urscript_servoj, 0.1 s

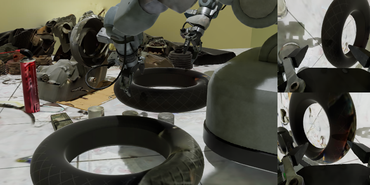R joints -33 17 -46 80 97 -40 -24, 317 -337 139, 7 57 -82, -4 -82 -58, 101. L joints 58 -46 13 -98 -98 40 -23, 336 73 122, 17 -56 -81, -1 -82 57, 101. Camera -277 1074 475, 49 -82 -31, -86 -51 0
servoj([-0.5764, 0.2970, -0.7941, 1.3952, 1.6932, -0.6939, -0.4208]) # right
rq_move(0) # right
servoj([1.0110, -0.8032, 0.2235, -1.7188, -1.7043, 0.6958, -0.4048]) # left
rq_move(1) # left

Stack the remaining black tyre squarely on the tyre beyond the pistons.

servoj([-0.5710, 0.3588, -0.8110, 1.2286, 1.6437, -0.7157, -0.4928]) # right
servoj([0.9440, -0.9266, 0.2996, -1.6844, -1.6646, 0.6914, -0.5422]) # left
rq_move(0) # left
